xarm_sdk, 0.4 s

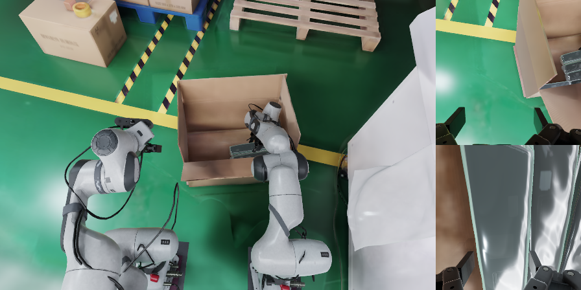R 694 -184 59, -21 22 -95, -96 -24 16, 72. L 348 297 581, 46 0 -89, -1 -100 0, 88. Camera -130 -9 1464, 50 3 -86, 7 -100 1
right.set_servo_cartesian([693.8, -183.6, 58.7, 170.6, 15.3, -78.7])
right.set_gripper_position(691)
left.set_servo_cartesian([348.3, 296.9, 581.4, -179.9, -27.5, -0.4])
left.set_gripper_position(850)

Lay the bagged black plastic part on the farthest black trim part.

right.set_servo_cartesian([690.4, -177.8, 86.7, 170.8, 15.8, -77.8])
right.set_gripper_position(711)
